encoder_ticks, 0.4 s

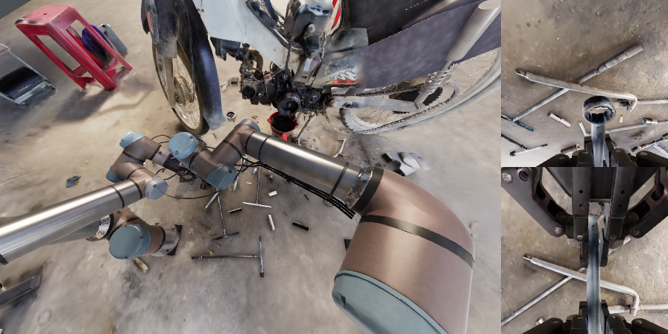R joints 148 -54 68 -104 -90 164, 271 218 163, 0 0 -100, 97 -25 0, 16. L joints 65 -101 143 -143 -134 77, 287 282 160, -18 -69 -70, 96 -26 0, 15. Camera 72 -2 782, 41 8 -91, 8 -100 -6
3736,1431,2819,863,1023,3911,16,2785,903,3677,426,527,2919,15

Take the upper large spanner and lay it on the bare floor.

3736,1431,2819,863,1023,3912,32,2785,903,3677,426,527,2919,0
